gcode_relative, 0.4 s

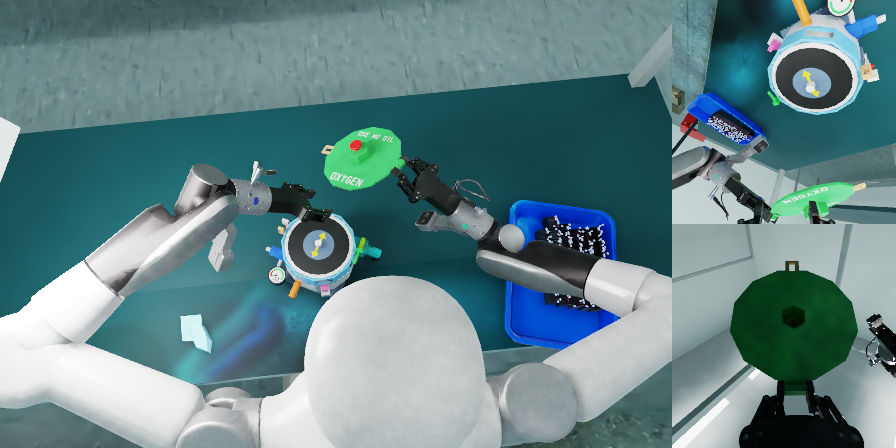R 462 -110 358, 58 76 31, -80 59 4, 24. L 398 66 365, 18 -68 -71, 83 50 -26, 53. Camera 8 51 1260, 36 -2 -93, -9 -100 -1

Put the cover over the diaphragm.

T1 G91 G1 X-43.6 Y24.8 Z-0.3 A-4.7 B-6.6 C6.9 S0.0
T2 G91 G1 X0.0 Y0.0 Z0.0 A0.0 B0.0 C0.0 S54.0
